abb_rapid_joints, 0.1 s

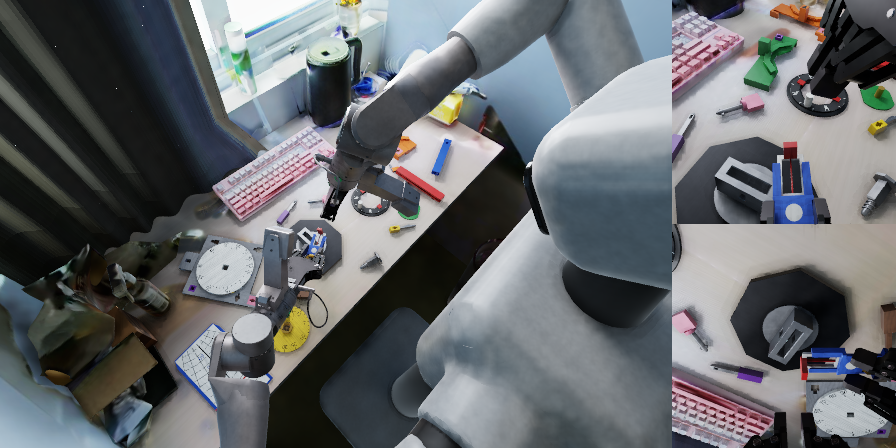R joints 121 17 -120 -106 -14 -34 52, 387 -4 200, 27 9 -96, -50 86 -6, 10. L joints -11 61 41 -119 -49 19 -19, 368 57 126, 37 -82 -43, -87 -47 14, 27. Camera 91 256 798, 37 -36 -85, -69 -72 0
T_ROB_R: MoveAbsJ [121.1,17.4,-119.9,-105.5,-13.5,-34.3,51.7], vmax, fine, tool0;
T_ROB_R: g_MoveTo 9.7;
T_ROB_L: MoveAbsJ [-10.8,61.2,40.7,-119.3,-49.5,18.8,-19.1], vmax, fine, tool0;
T_ROB_L: g_MoveTo 26.7;

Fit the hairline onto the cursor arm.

T_ROB_R: g_MoveTo 8.9;
T_ROB_L: MoveAbsJ [-3.5,62.3,45.3,-115.1,-37.8,5.9,-19.9], vmax, fine, tool0;
T_ROB_L: g_MoveTo 0.0;
